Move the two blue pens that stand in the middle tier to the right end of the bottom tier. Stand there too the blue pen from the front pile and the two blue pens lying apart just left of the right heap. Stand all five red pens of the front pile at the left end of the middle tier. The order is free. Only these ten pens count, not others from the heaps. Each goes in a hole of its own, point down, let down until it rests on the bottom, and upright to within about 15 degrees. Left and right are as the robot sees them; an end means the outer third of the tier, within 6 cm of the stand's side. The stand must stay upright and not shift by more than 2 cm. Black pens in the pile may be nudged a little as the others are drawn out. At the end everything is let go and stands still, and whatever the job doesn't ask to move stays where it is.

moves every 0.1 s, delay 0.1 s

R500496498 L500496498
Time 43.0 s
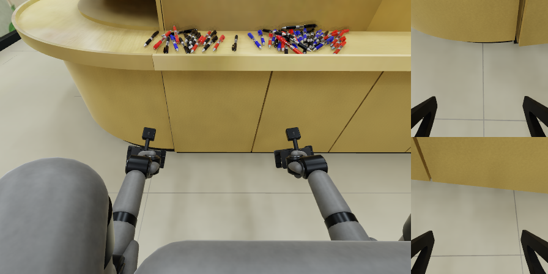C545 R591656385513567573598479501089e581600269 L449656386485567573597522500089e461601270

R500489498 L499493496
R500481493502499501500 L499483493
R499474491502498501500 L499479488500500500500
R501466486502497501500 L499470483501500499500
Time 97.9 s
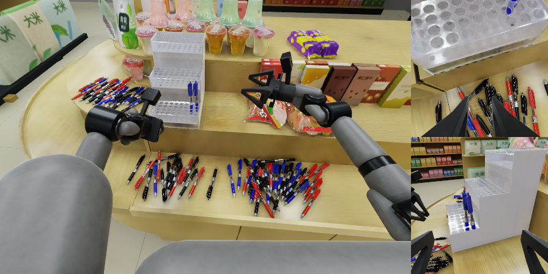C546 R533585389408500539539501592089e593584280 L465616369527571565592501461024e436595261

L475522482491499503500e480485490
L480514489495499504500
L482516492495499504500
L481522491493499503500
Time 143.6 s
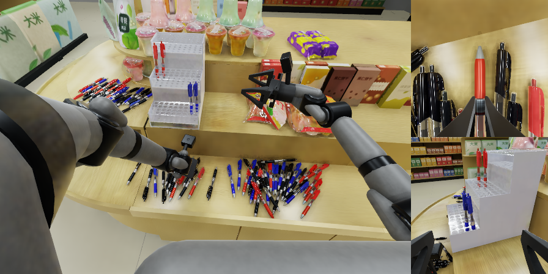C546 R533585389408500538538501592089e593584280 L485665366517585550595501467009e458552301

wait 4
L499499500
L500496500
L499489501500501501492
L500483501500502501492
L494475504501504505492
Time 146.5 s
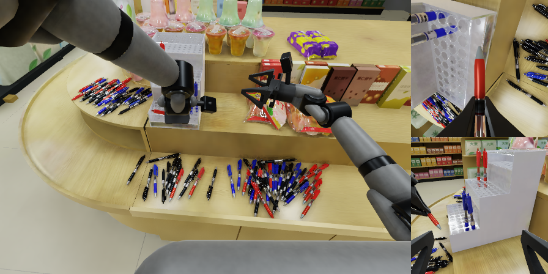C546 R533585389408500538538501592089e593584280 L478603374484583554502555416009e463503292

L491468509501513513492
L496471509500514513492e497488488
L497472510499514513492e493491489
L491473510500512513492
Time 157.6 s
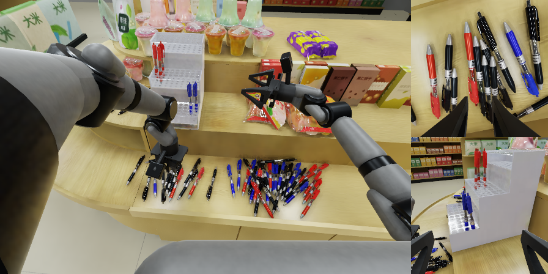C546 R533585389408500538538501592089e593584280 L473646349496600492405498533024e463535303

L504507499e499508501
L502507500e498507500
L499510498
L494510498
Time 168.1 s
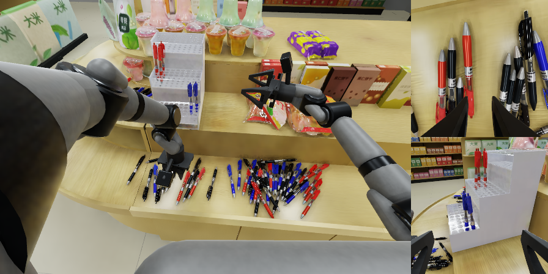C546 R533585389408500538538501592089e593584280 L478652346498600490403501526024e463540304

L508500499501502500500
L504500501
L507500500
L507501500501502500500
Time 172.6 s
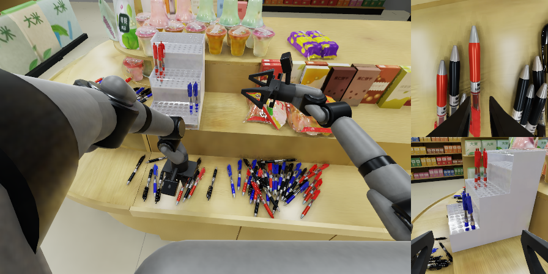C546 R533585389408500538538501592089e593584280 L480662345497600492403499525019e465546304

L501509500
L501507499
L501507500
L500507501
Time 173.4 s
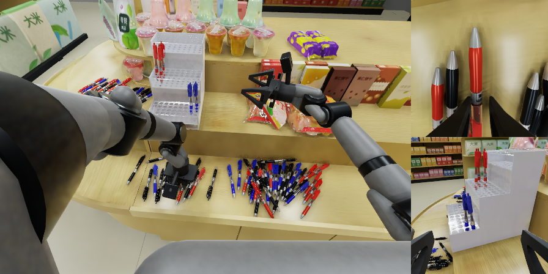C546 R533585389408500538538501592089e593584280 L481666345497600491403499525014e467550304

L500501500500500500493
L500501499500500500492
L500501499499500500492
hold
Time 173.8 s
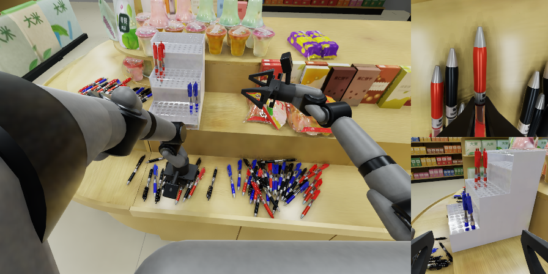C546 R533585389408500538538501592089e593584280 L481666345498600492403500524009e467550304

hold
hold
hold
hold
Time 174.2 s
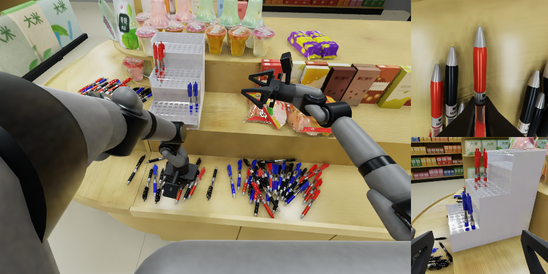C546 R533585389408500538538501592089e593584280 L481666345497600492403500524009e467550304

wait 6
L499499500
L499496500
L498488501502500500492
L498481502503500499492
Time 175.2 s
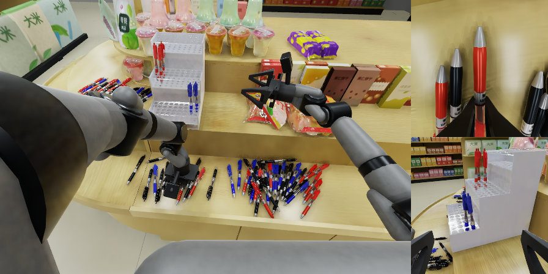C546 R533585389408500538538501592089e593584280 L483664344500600490403502525009e465547303

L491469508508499500492
L488461511511498500492
L486451514515498498492
L483447518518498497492
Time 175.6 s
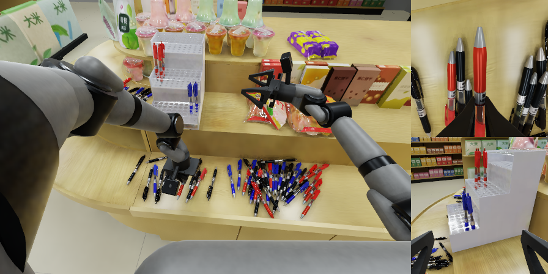C546 R533585389408500538538501592089e593584280 L483650346504600504404502526009e457534301

L480445519519498497492
L480445521519498497492
L481446522519499497492
L482447523520499496492e474471469
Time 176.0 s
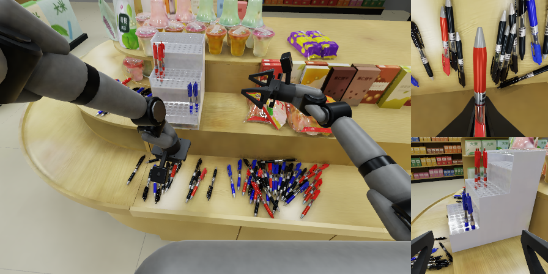C546 R533585389408500538538501592089e593584280 L477629354509595529403501526009e446517292

L482448523520499495492e475476469
L481448523519498495492
L483448525519498495492
L483448525519499495492
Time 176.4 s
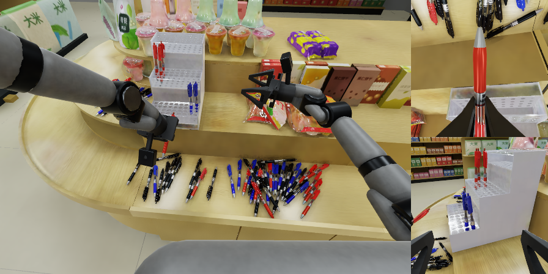C546 R533585389408500538538501592089e593584280 L472608363515583554403501526009e439508281

L482452524519499496492
L482452526519499496492
L484453527519500495492e488499484
L483453529519499495492e488502488
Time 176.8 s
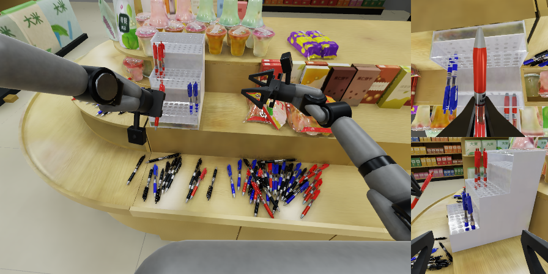C546 R533585389408500538538501592089e593584280 L466589374520565573404500527009e435504275

L482455532519498495492
L482462532518499495492
L482464536518499495492
L483466538518499495492
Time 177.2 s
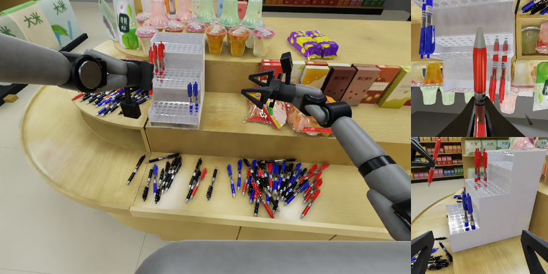C546 R533585389408500538538501592089e593584280 L460571388524542588404500526009e433506275

L488478536516500496492
L496488533513501497492
L498494528510501497492
L498499527510500497492
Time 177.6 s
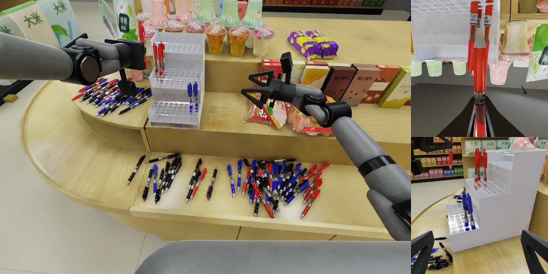C546 R533585389408500538538501592089e593584280 L456563401525524594403500526009e434512281

L498503525510500497492
L501508518506500498492
L502513510503501499492
L502511507503501499492e499518507
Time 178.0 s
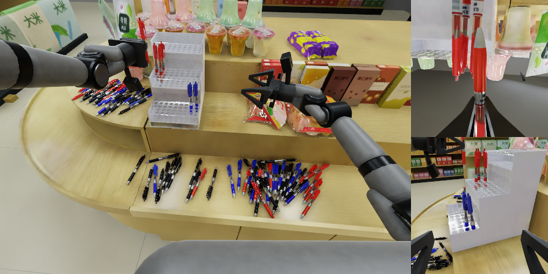C546 R533585389408500538538501592089e593584280 L455564410526513596403500526009e437520288

L500509506503500499492e498516505
L497511502
L496509500
L500506500
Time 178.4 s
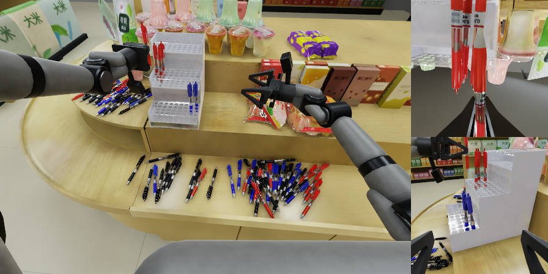C546 R533585389408500538538501592089e593584280 L456568412527511596404501527009e437525290

L500506501
L499507501
L499508500
L499506500
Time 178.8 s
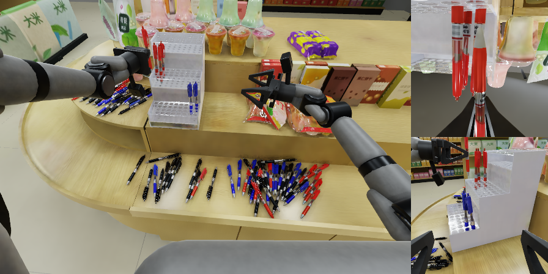C546 R533585389408500538538501592089e593584280 L456570412527510596404500527009e437526291

L499502500
hold
hold
L499498501
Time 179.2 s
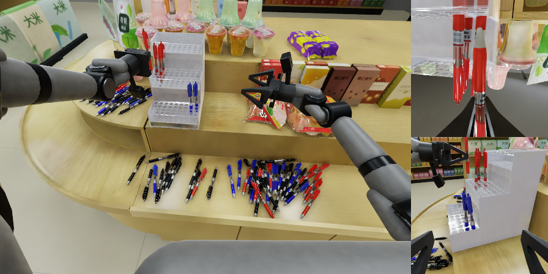C546 R533585389408500538538501592089e593584280 L456571412527510596404500527009e437527291

hold
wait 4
L500502501
L501503501
L501505501
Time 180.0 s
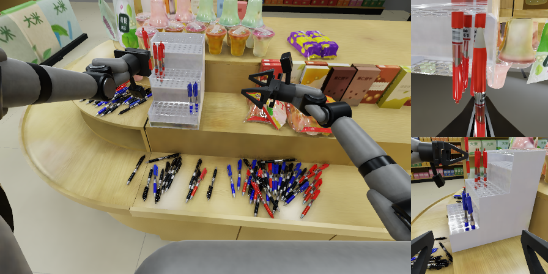C546 R533585389408500538538501592089e593584280 L456571412527510596404500527009e437527291

L501507502
L500510501
L501510501501500500492
L500510500
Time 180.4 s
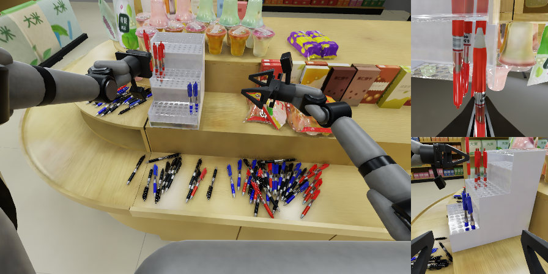C546 R533585389408500538538501592089e593584280 L456572412527509596404500527009e438528292

L500512500
L500513500
L501514500e497512500
L501516500e497513500
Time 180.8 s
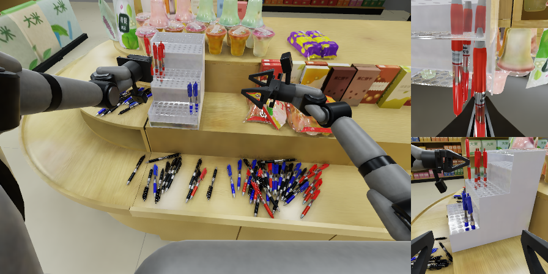C546 R533585389408500538538501592089e593584280 L456576413527508596404499527009e438531293

L499518498
L498515498
L497512499
L499509500
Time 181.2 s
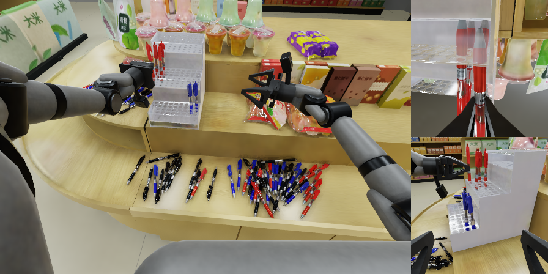C546 R533585389408500538538501592089e593584280 L456581412527509596404499527009e438535294

L500510500
L500509500
L500507500
L499507500
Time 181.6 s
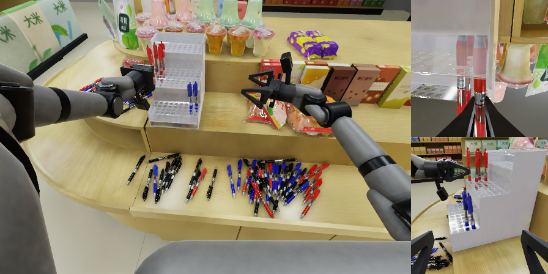C546 R533585389408500538538501592089e593584280 L456584413526509596404499527009e439537294

L499506500
L499504499e496505498
L498504499e495504497
L498505498
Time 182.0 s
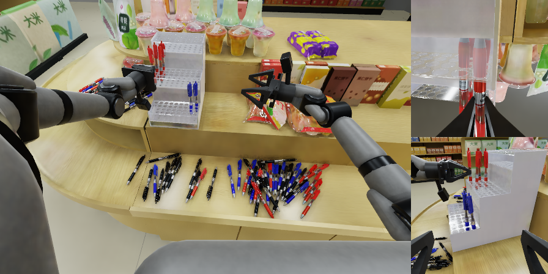C546 R533585389408500538538501592089e593584280 L457583413527507596404499527009e439538294

L498506498
L498504499
L498502500
L499503499
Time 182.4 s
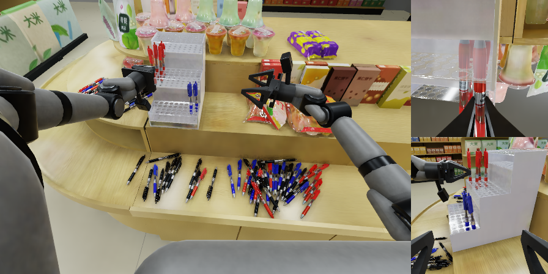C546 R533585389408500538538501592089e593584280 L457584413527508596404499527009e438538294

L499503499
L499503500
L499503500
L499503500
L500503499
L500503499
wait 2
L500501500500500500514
L500501500500500500509
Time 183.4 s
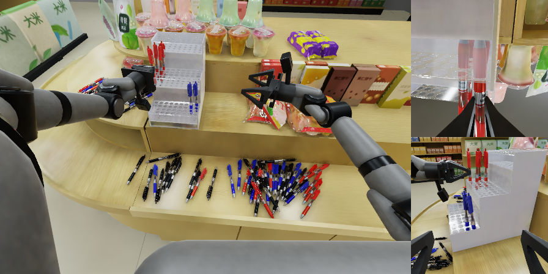C546 R533585389408500538538501592089e593584280 L457584413527508596404500527010e438538294

L499501500500500500507
L500498501
L501497501
L501498501
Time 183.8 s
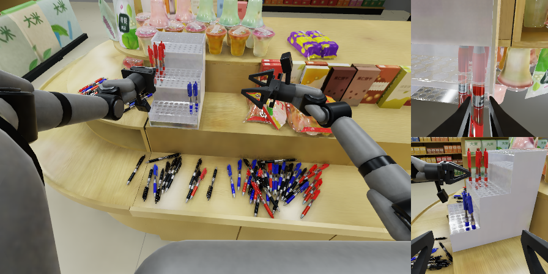C546 R533585389408500538538501592089e593584280 L457585412527509596404500527018e438538294

L500499498
L500499495
L498500489499500500500
L496498486499499501500
L495499479496499502500
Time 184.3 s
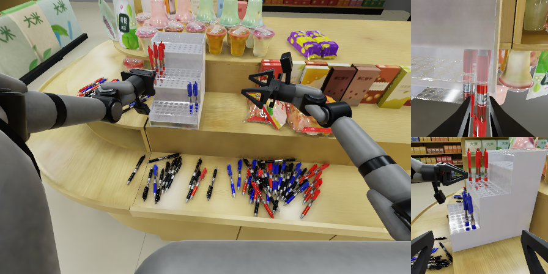C546 R533585389408500538538501592089e593584280 L457587408528512595404499528018e435536291

L495500474493499502500
L498504470489500503500
L500507469486500504500
L500502482491499503500
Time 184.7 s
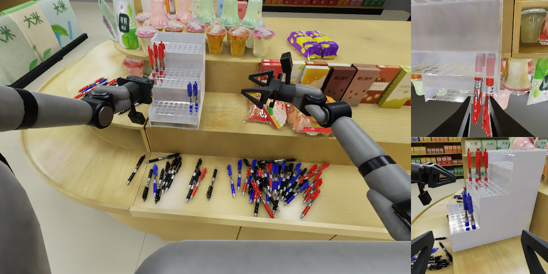C546 R533585389408500538538501592089e593584280 L457590397528525593404499529018e430528285

L503503484491499503507
L509513477486500504507
L509508482490501502500
L508507485491500503500
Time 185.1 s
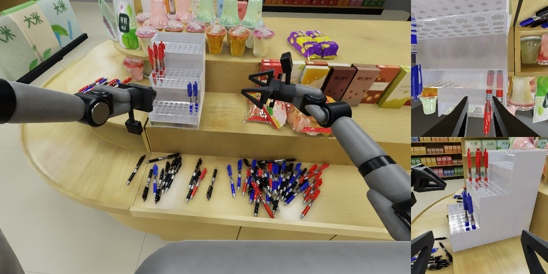C546 R533585389408500538538501592089e593584280 L459594388527542587405498530024e429521281

L512515478486500504500
L512511483490500502500
L513510486491500503500
L515517481486500505500
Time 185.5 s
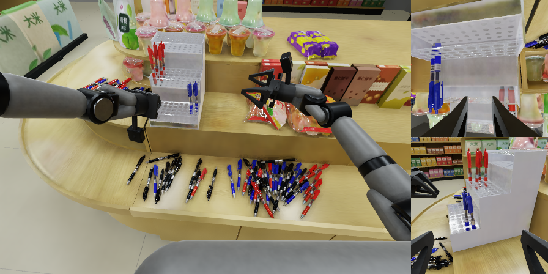C546 R533585389408500538538501592089e593584280 L462599381523557579405497530024e429517279

L515513485489501502500
L519511487490501502500e502500503
L520518482486501504500e504501506
L518513487490501502500
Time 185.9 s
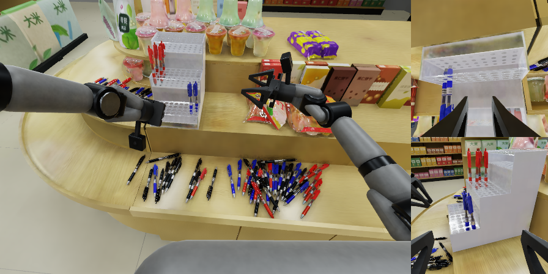C546 R533585389408500538538501592089e593584280 L468606373519573566405497531024e431515280

L518516487490501502500
L521522482486501504500
L519515488489501503500
L519515490490501503500
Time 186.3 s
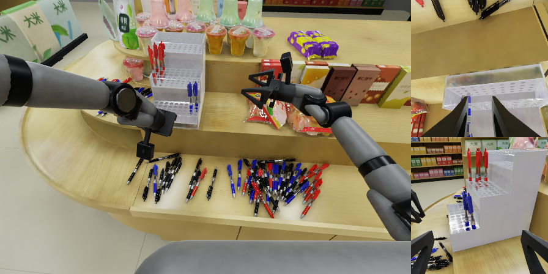C546 R533585389408500538538501592089e593584280 L475614366517583553406498534024e434516283

L518519488487500504500
L517515490490501503500
L521516490489501502500
L518524485485500504500
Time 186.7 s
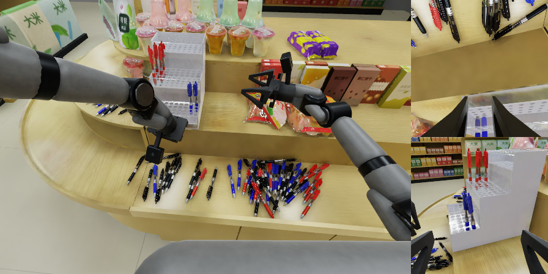C546 R533585389408500538538501592089e593584280 L479618362512590541406497534024e438518288

L517519489490501503500
L521521488489502502500
L519525487485500504500
L517520490489500503500
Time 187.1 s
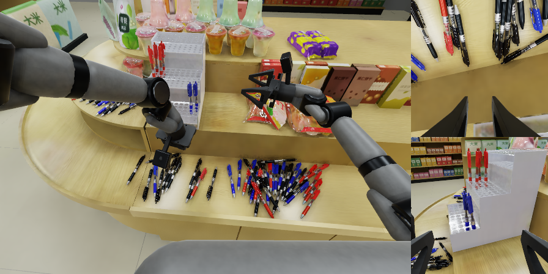C546 R533585389408500538538501592089e593584280 L483627357505597522406497535024e445523295

L521523488489502502500
L519527488485501504500
L515522491489500502500
L520523490490501501500
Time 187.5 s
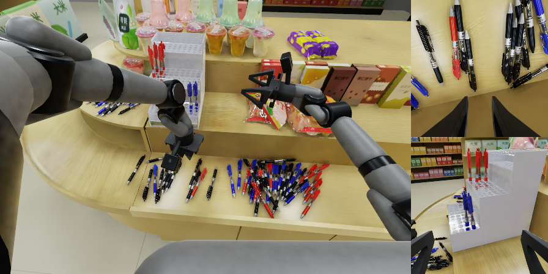C546 R533585389408500538538501592089e593584280 L489636353500600506407498536024e454531301

L515524492489501502500
L513521494491501501500
L514520492494502500500
L509517496496501500500
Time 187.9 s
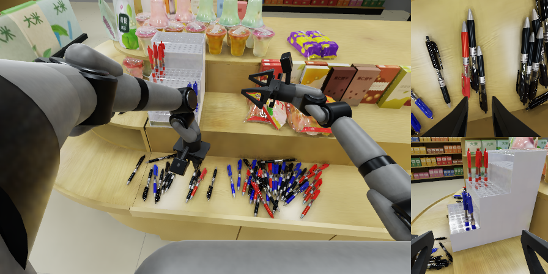C546 R533585389408500538538501592089e593584280 L491644351496600495407498537024e462538304

L508515497496500500500
L509512497496500499500
L509510498
L506509498
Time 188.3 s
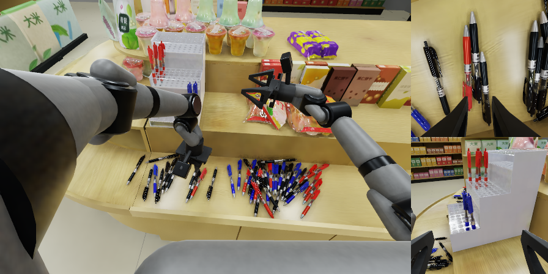C546 R533585389408500538538501592089e593584280 L492648351495599491407498537024e466543305

L505509498
L505508499
L506507500
L506507500
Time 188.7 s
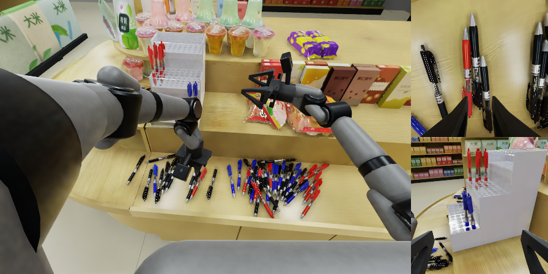C546 R533585389408500538538501592089e593584280 L491651350495599491407498537024e467545305

L507505499
L507503499
L506501501
L506501501
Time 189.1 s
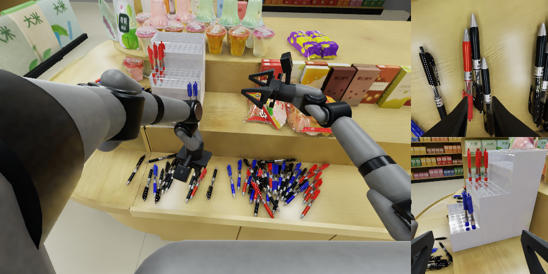C546 R533585389408500538538501592089e593584280 L492652350495599490407499538024e468546306

L505501501
L505501500
L504501500
L503501500
L502501500
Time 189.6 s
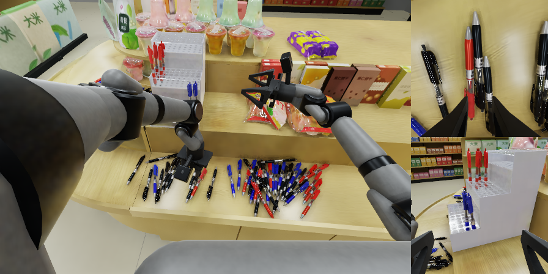C546 R533585389408500538538501592089e593584280 L492652350495599490407499537024e468546306

L502501500
hold
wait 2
L502503499500500500493
L505506498501500500493
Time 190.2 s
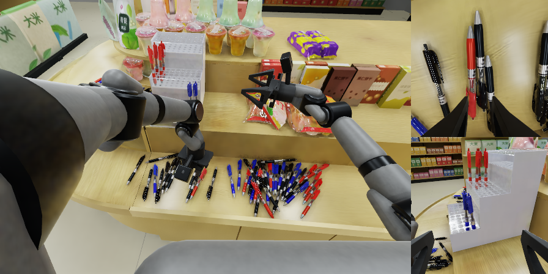C546 R533585389408500538538501592089e593584280 L493652350496599491407500538021e468547306

L507511498
L506513497
L506513496
L501507499
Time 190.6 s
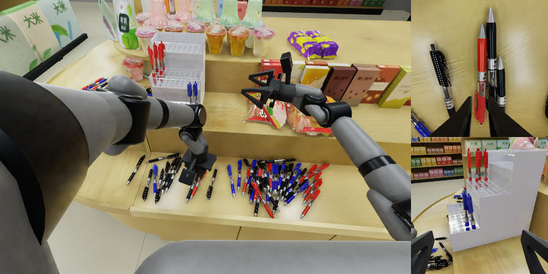C546 R533585389408500538538501592089e593584280 L497656349498600490407501537017e470549306

L499506501
L498507502
L499509500
L500509499
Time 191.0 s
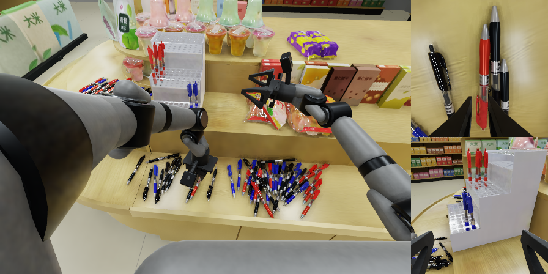C546 R533585389408500538538501592089e593584280 L497658349496600491407500537017e471550305

L500507500
L500506500
L499504500
L499502500
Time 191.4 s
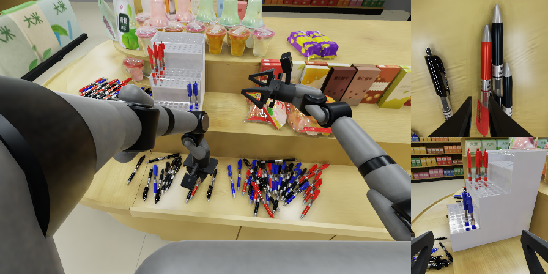C546 R533585389408500538538501592089e593584280 L497661348496600491407500537017e472552305

hold
L499501501
L499501501
hold
hold
